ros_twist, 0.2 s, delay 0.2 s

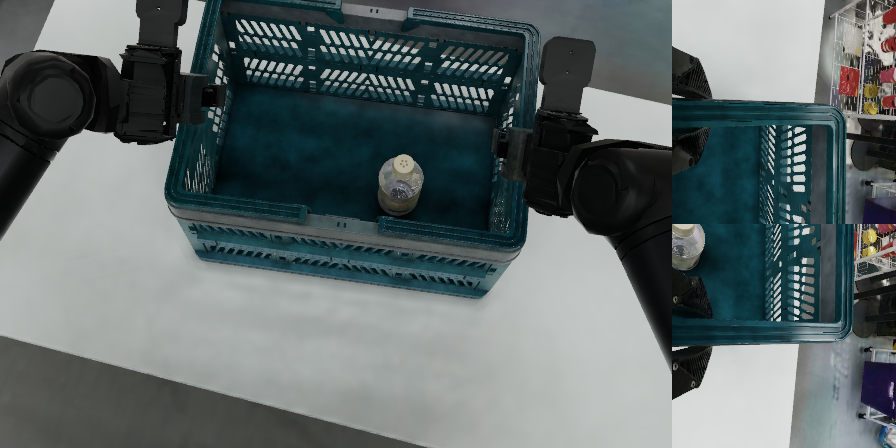R 652 -198 227, 53 5 -85, 11 -99 0, 20. L 624 225 223, 52 6 -85, 11 -99 0, 19. Camera 168 -75 1153, 32 8 -94, 25 -97 0

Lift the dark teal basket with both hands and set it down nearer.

right_twist: {linear: {x: -0.002, y: 0.001, z: 0.126}, angular: {x: 0.00, y: 0.00, z: 0.00}}
right_gripper: {position: 0.000}
left_twist: {linear: {x: 0.002, y: 0.001, z: 0.130}, angular: {x: 0.00, y: 0.00, z: 0.00}}
left_gripper: {position: 0.000}
